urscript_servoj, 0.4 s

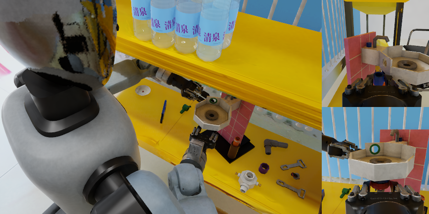R joints -45 48 -31 122 37 -10 37, 459 21 196, 85 48 -22, 49 -87 0, 44. L joints 40 -53 -17 -91 -26 17 62, 523 86 232, 33 -91 -26, -94 -34 0, 25. Camera -61 -361 924, 42 56 -71, 80 -60 0
servoj([-0.7898, 0.8454, -0.5350, 2.1250, 0.6465, -0.1673, 0.6432]) # right
rq_move(147) # right
servoj([0.7050, -0.9260, -0.3024, -1.5871, -0.4522, 0.2919, 1.0739]) # left
rq_move(193) # left

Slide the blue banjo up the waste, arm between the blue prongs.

servoj([-0.6723, 0.6677, -0.4973, 2.0390, 0.7660, -0.0540, 0.1950]) # right
rq_move(174) # right
rq_move(219) # left
